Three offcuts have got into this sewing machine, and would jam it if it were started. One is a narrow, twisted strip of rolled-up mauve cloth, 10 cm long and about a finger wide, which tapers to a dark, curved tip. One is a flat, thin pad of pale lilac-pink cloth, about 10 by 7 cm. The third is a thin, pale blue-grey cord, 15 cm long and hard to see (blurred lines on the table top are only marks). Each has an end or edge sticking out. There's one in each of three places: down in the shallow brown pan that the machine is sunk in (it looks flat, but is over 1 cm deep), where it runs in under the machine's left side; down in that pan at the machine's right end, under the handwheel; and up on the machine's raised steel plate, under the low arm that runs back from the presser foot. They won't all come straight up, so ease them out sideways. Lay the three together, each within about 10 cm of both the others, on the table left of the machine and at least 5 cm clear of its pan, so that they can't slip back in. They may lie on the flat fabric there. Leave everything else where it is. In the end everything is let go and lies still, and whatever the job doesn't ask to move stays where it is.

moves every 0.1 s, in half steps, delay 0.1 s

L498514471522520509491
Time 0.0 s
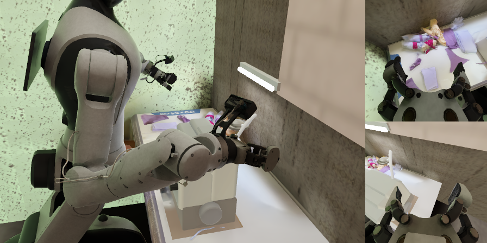C524 R548589413577526559561498421121e440613407 L489616626583554489486501401121e385605579

L496528443544540515491
L499526435547550516485e438436560
L494526442544552519490e428398599
L489534446545556522486
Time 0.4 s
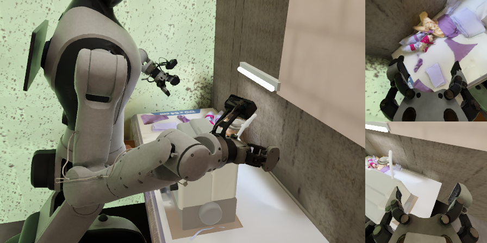C524 R548589413577526559561498421121e440613407 L490619616575565485459526413106e379597586

L490532449544558519490
L492528450544560515485e495394586
L491526451542560512490
L489530451539562509486
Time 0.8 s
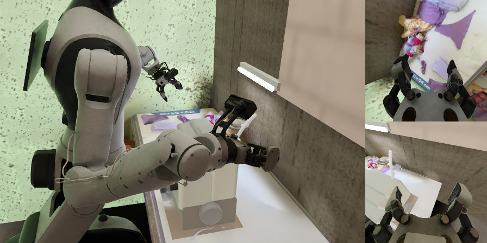C524 R548589413577526559561498421121e440613407 L489625607559578481426544449089e374576604

L493526450536562505490e529416558
L493528452535564505485e540400563
L489530451535566505490
L487534450531566503486
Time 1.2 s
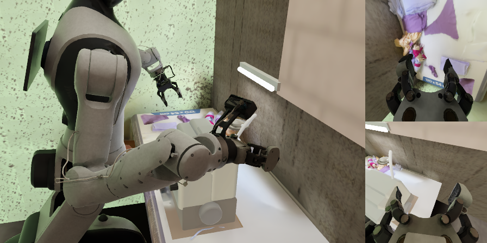C524 R548589413577526559561498421121e440613407 L489629598548585479413550501071e381560616

L490532447527568502490e574420541
L490534449526568504486e587420536
L490534447526568504490
L491534445525570503485
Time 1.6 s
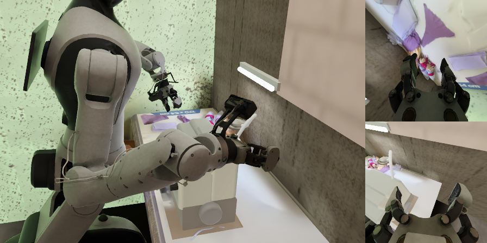C524 R548589413577526559561498421121e440613407 L488635587537590477427544552054e397544623

L493534446523570500490
L492536448523568500486e626434495
L492536450523568500490e633436483
L495534457527570497492
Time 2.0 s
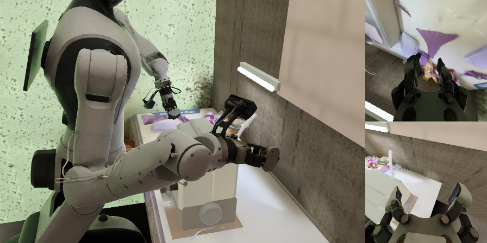C524 R548589413577526559561498421121e440613407 L487642576526594476464532587036e419533624

L496534454525570497500
L494534448522570498500
L499532448519570495500
L499532448517570494500
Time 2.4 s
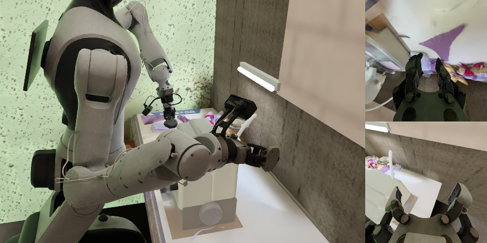C524 R548589413577526559561498421121e440613407 L487649566518597482514516598031e443527617

L499532448517570496500
L498532450515570495500
L499532452514572497500e600480397
L496530454513572499500e597476377
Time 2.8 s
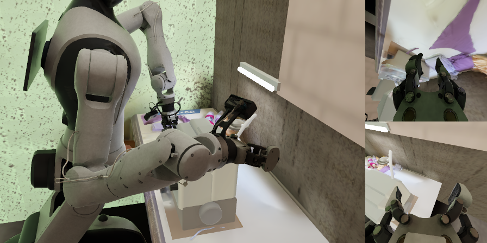C524 R548589413577526559561498421121e440613407 L487655555514598484562504579031e461526603

L502528462516572498500
L501526464515570501500
L500526461516570504500e558488344
L503524465518568505500e547486306
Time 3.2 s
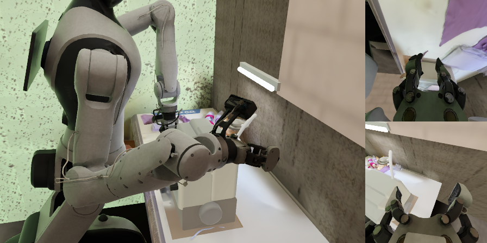C524 R548589413577526559561498421121e440613407 L486661546506599488593499537031e476523579

L505522470519568505500
L508512486513540501500
L507504498505512498500
L502500505
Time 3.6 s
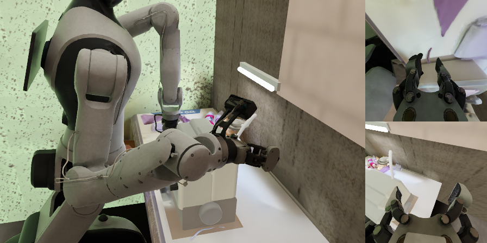C524 R548589413577526559561498421121e440613407 L486664540500600496600500502031e482522550

hold
hold
L501524496500504500492
L500548489500506500492
L494552489499504502493
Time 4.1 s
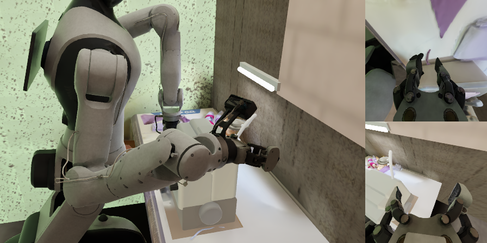C524 R548589413577526559561498421121e440613407 L487667540501600497600499500026e482524548

L493544491499504502500
L498534495
L498528495
L498516499
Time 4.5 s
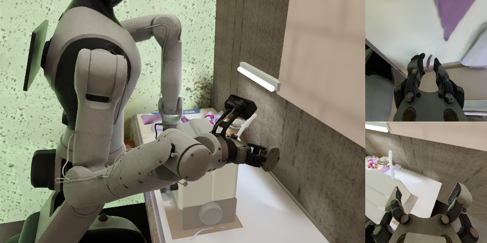C524 R548589413577526559561498421121e440613407 L486675538500600497600500498021e484532546

L498506499e500504489
L498504499500500500479e500504489
L498504499500500500479
L501500498501500498491
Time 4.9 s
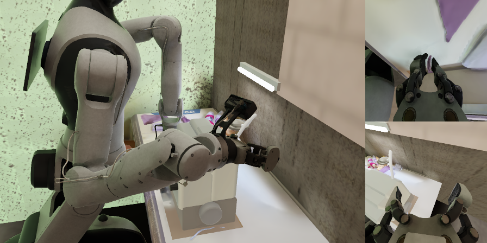C524 R548589413577526559561498421121e440613407 L486676538500600496600500498008e484533545

L498498499500500500495
L498498499500500500495
L498500499500500500495
L496494511
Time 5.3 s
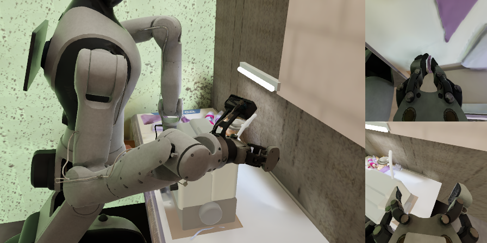C524 R548589413577526559561498421121e440613407 L486676538500600497600499498006e484533545

L493490523
L495488536
L493486540500496500495
L493486547502494501495
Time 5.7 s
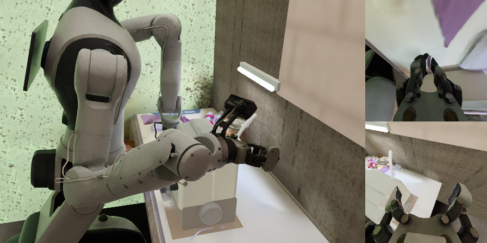C524 R548589413577526559561498421121e440613407 L485674543500600496600499498006e483532545

L492488548502494501495
L494488549500494500495
L491488550500494500495
L496492533
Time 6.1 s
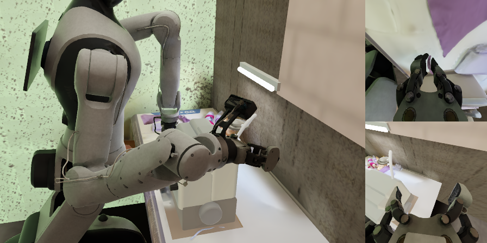C524 R548589413577526559561498421121e440613407 L484672552500600496600500502006e483530547

L498498512
hold
hold
L494498532
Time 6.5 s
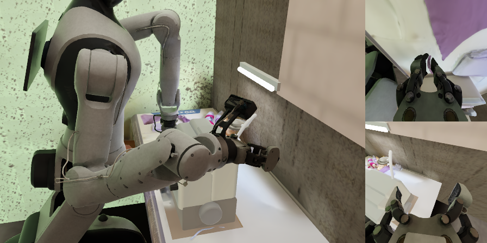C524 R548589413577526559561498421121e440613407 L484671555501600497600499503006e483529547

L489496562
L484496582
L484496580
L484500575
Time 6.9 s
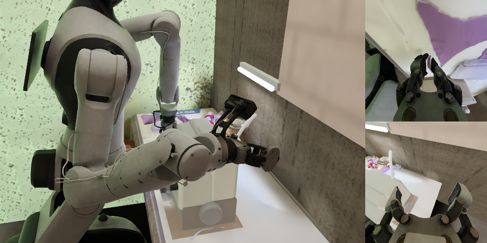C524 R548589413577526559561498421121e440613407 L482670566501600496600499503006e483532545

L485506571
L488512560
L489516551502498501495
L490520543
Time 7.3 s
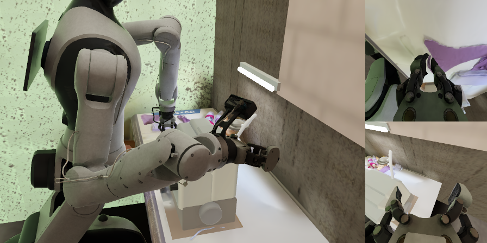C524 R548589413577526559561498421121e440613407 L480671580501600496600499503006e484538546

L490522541499496502495
L494514526
L496506509
hold
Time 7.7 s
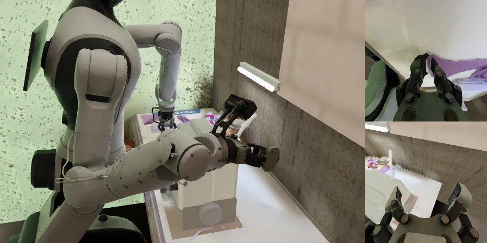C524 R548589413577526559561498421121e440613407 L479674586500600496600500505006e485542549

hold
hold
L498500499500500500515
L500500500500500500515
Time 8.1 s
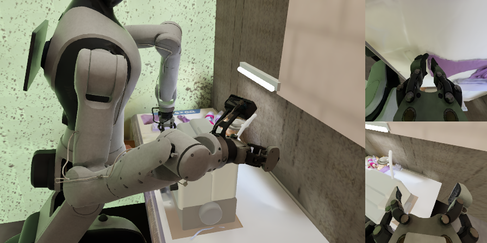C524 R548589413577526559561498421121e440613407 L479674586500600496600500505007e485543549

L500500500500500500511
hold
hold
hold
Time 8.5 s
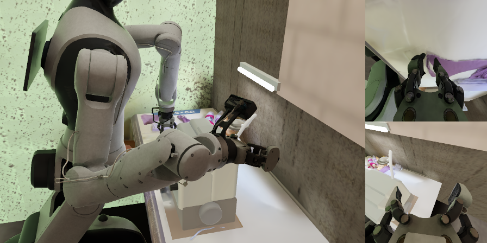C524 R548589413577526559561498421121e440613407 L479674586500600496600500505020e485542548

hold
L501468496
L504438491
L522420470501498498517
L536418445501496498517
L549422422499496497530
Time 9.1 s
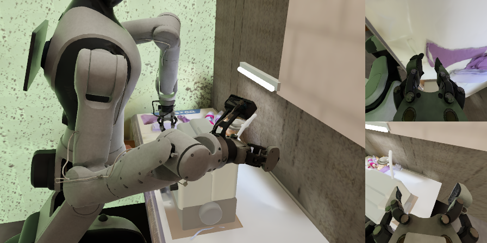C524 R548589413577526559561498421121e440613407 L480662581499600496600501507031e483532543

L552422415499494497522
L553426411497496497530e459400490
L553430411497496497520e456412492
L553444407497496497522
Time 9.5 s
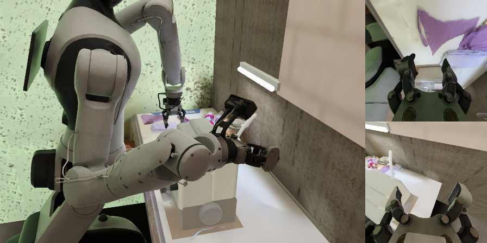C524 R548589413577526559561498421121e440613407 L489648565499600496599501511068e476513538

L551456406499498497513
L548474409499500497511e481468505
L547486411497500497506e493480519
L541498411
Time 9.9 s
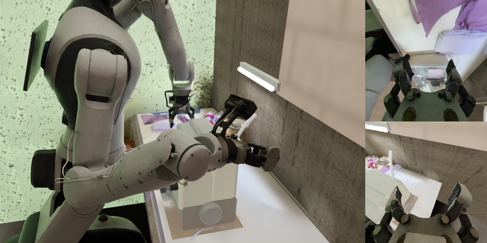C524 R548589413577526559561498421121e440613407 L499640547500600496599501514088e471505536

L539506414
L534512417e516516515
L534512417e521520529
L522506444
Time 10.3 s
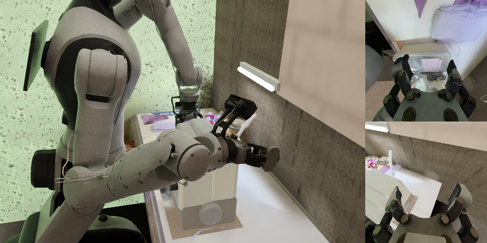C524 R548589413577526559561498421121e440613407 L506642531501600496599500514090e472506536

L506502479
hold
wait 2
L505516482503500499500
L508534467504500500500
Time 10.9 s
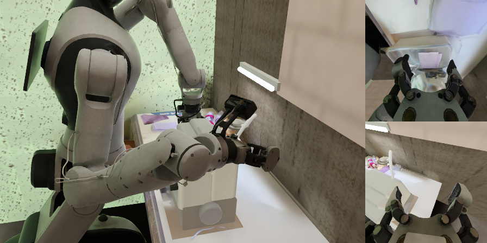C524 R548589413577526559561498421121e440613407 L508643526501600495599500514090e474508538

L505538465e526540516
L505536476e527538536
L502530484
L497524490
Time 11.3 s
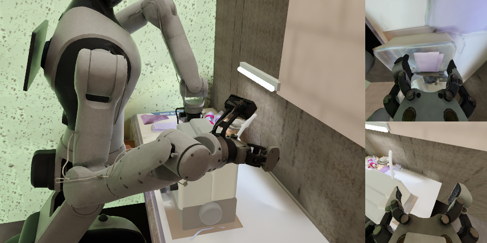C524 R548589413577526559561498421121e440613407 L510650521501600497599499514090e478515540

L501512498e510516523
L502506501e508510523
L500502496500498500462
L499500497502500501462
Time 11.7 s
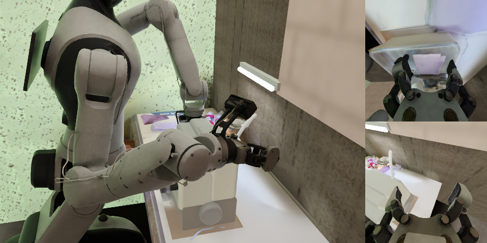C524 R548589413577526559561498421121e440613407 L510652521501600497599500514084e479518543

L501500496500500500475
L504498500499502497486
L503498499501502498487
L502500501501500498487
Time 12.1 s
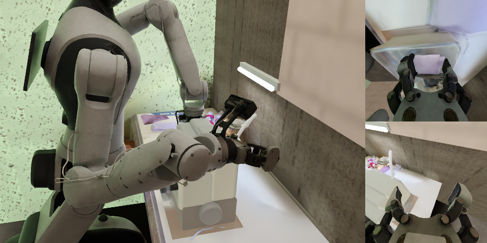C524 R548589413577526559561498421121e440613407 L509652521500600497599500514066e479517543

L498498516
L496496533
L495494552e502492550
L496492556e500490556
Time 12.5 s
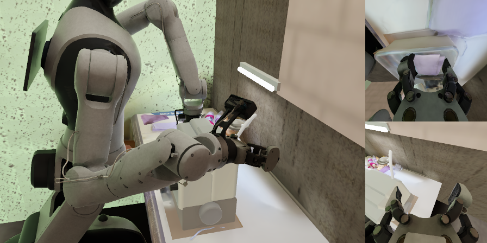C524 R548589413577526559561498421121e440613407 L509651525501600497599499514066e479516545

L489490556
L487488561
L494490543
L498496516
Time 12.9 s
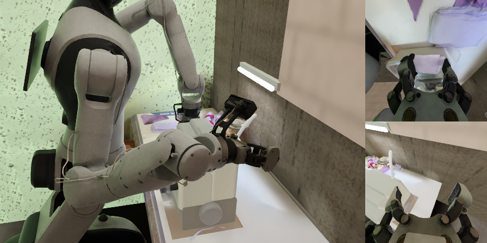C524 R548589413577526559561498421121e440613407 L507649536501600497599500514066e478514554

hold
hold
hold
L486496537
L469494574
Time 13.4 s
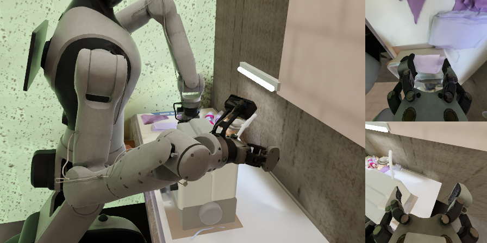C524 R548589413577526559561498421121e440613407 L507649538501600497599499514066e478513555

L450500590
L442506585e491484490
L423518573501496503490e501494460
L412526571504496501490
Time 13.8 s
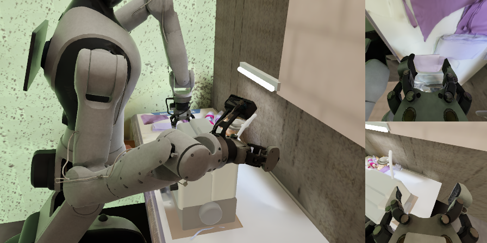C524 R548589413577526559561498421121e440613407 L497650553502600496599499514066e476510558

L399532562
L394536558503496503490
L396538554502496505490
L399540551500496504490
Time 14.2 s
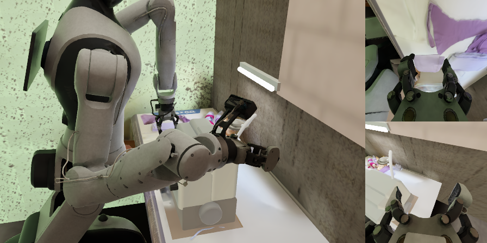C524 R548589413577526559561498421121e440613407 L479656565502600496599498517066e479515554

L422548547
L439556543
L466558534
L478558528e513576499
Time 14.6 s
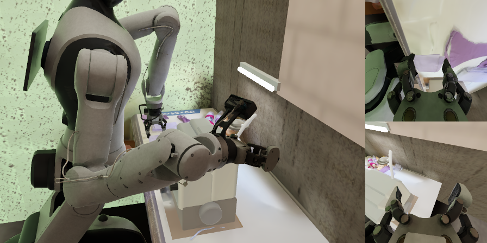C524 R548589413577526559561498421121e440613407 L465666574501600497598499518066e483528555

L490550520e508566490
L492542516
L495524507
L497508501
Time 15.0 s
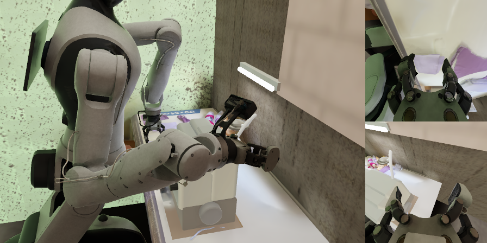C524 R548589413577526559561498421121e440613407 L463675578501600497598500518066e485540555

hold
hold
hold
R504550506481494504488 L501502503500498500517
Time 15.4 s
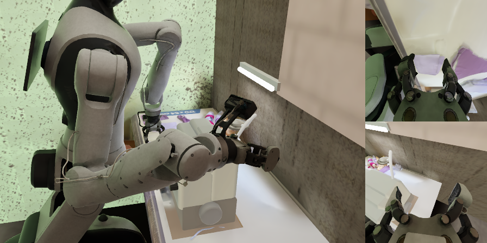C524 R548589413577526559561498421121e440613407 L463675578501600497598500518066e485540555

R508600512462488509488 L502500501500498500517
R509606514454484512482e486482469 L499470502500500500512
R508590514451480509487e468448415 L499440504e496452471
R502588511445472509482 L507426522500490500500e493438480
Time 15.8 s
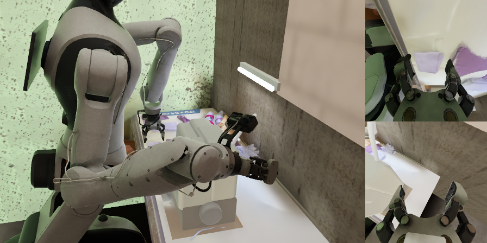C524 R551605414571544555568481429104e439610403 L463672578501600496598500519081e485537555

R496592511442466512488 L515422540501482498500
R495588509441460507483e511392388 L527426564500468496500
R495584509445454504487e529390402 L531432581497458497500
R492584505447450505482 L536436589498456495500e486458535
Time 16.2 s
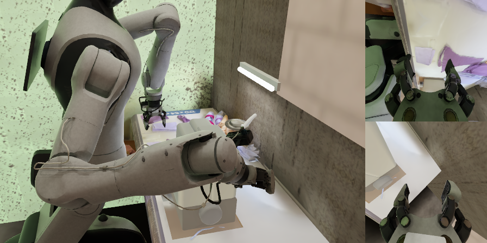C524 R551622417557567548582460460083e438593382 L465657587501600495593501536081e482525556

R492576505451448505487 L540436590498456493500e485466527
R490570505458444503482e567406453 L538436592500456496500
R489566502462442505488e578394459 L538436592500456496500
R482566497462440505483 L540436590498456495500
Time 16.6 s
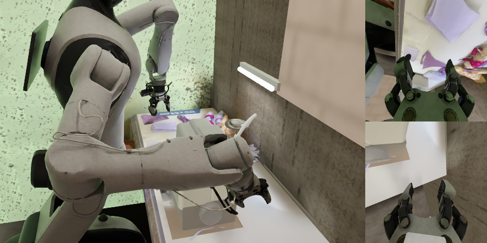C524 R550637418539582542589454508061e450575371 L471644604504600494577501564081e479517563

R481560499463438501487 L538436590498456495500e484480530
R475556499467438502482 L526462555500476494500e497496507
R471552497467438502488e590406516 L510488519501494496500
R466548493470436501482
